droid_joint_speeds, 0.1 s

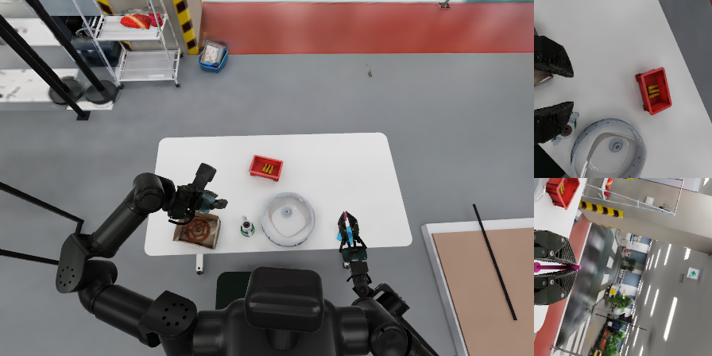R joints 62 -46 -6 -140 -8 -16 -33, 341 -263 277, 100 8 4, 7 -96 26, 6. L joints -61 66 -46 -117 125 73 41, 420 196 245, 35 -33 -88, -56 -83 8, 35. Camera 69 41 1227, 41 -2 -91, -2 -100 2

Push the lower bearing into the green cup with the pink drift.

[-0.06, -0.04, 0.07, -0.11, 0.08, 0.10, 0.00, 1.00, -0.26, -0.20, -0.30, 0.07, 0.22, -0.03, 0.25, 0.63]
